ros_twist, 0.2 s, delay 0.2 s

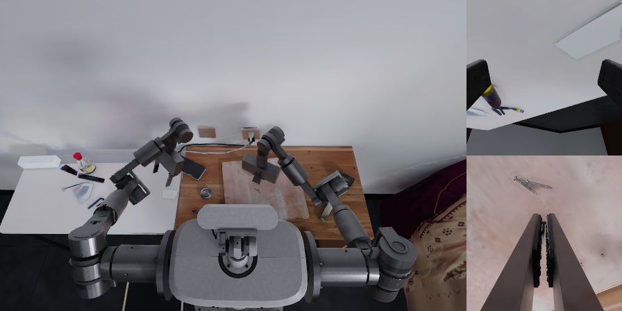R 449 -95 52, 1 0 -100, 47 88 0, 3. L 452 371 78, -36 35 -87, -71 -71 0, 93. Camera -123 -4 1251, 51 3 -86, 2 -100 -2

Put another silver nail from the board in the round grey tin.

right_twist: {linear: {x: -0.031, y: 0.146, z: 0.002}, angular: {x: 0.19, y: 0.12, z: -0.67}}
right_gripper: {position: 0.000}
left_twist: {linear: {x: 0.000, y: 0.000, z: 0.000}, angular: {x: 0.00, y: 0.00, z: 0.00}}
left_gripper: {position: 0.094}
